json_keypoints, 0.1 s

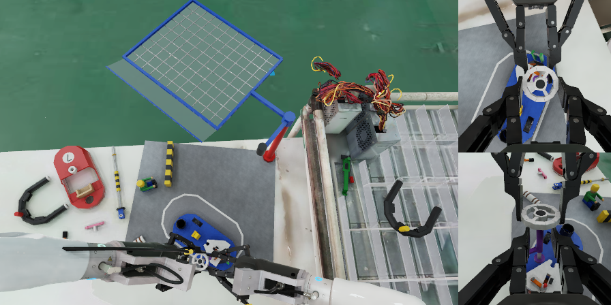R 430 50 160, 19 86 -47, 98 -13 15, 26. L 428 69 182, -1 -60 -80, -97 19 -13, 41. Camera 447 23 918, 34 -3 -94, 3 -100 4
{"right": {"points": [407.1, -53.3, 215.7, 407.3, 53.4, 156.1, 452.0, 47.4, 163.1]}, "left": {"points": [429.1, 140.7, 278.5, 398.6, 74.5, 178.4, 457.9, 62.9, 186.6]}}

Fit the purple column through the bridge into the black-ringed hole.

{"right": {"points": [408.1, -49.4, 214.9, 408.9, 57.2, 155.4, 452.2, 51.4, 162.1]}, "left": {"points": [428.7, 140.8, 278.3, 418.4, 70.6, 181.0, 437.8, 66.9, 183.7]}}
